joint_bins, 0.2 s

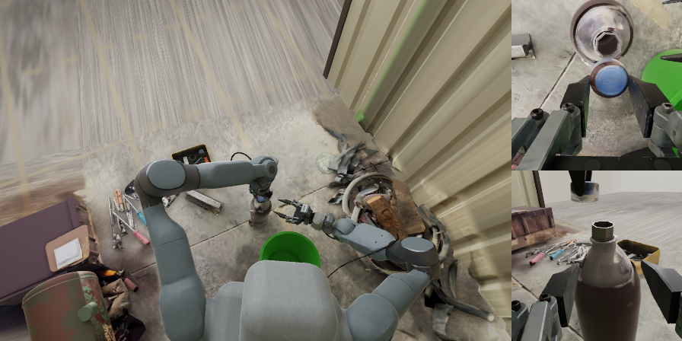R joints -7 46 -83 74 67 47 -25, 454 -15 290, 31 95 -10, 95 -31 0, 56. L joints -44 -69 97 -93 -162 43 -46, 456 61 355, 0 0 -100, -42 -91 0, 32. Camera 20 58 1591, 42 2 -91, 8 -100 1

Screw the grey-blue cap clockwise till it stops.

128 137 128 125 127 125 134 140 129 124 130 132 129 128 132 0
